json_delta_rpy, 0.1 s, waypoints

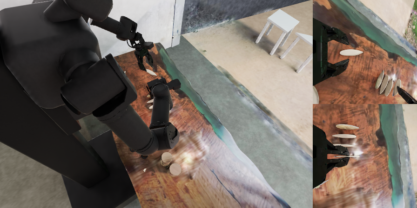R 335 -53 38, 18 -4 -98, -19 -98 0, 4. L 445 303 25, 15 -40 -91, -94 -34 -1, 60. Camera -21 -528 960, 30 47 -83, 84 -54 0

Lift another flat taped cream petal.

{"right": {"position": {"x": -1.4, "y": 2.5, "z": -8.8}, "rotation": {"roll": 0.8, "pitch": -0.1, "yaw": 0.0}, "grip": 0.00}, "left": {"position": {"x": -1.6, "y": 0.5, "z": -11.3}, "rotation": {"roll": 0.2, "pitch": 0.4, "yaw": -0.4}, "grip": 0.63}}
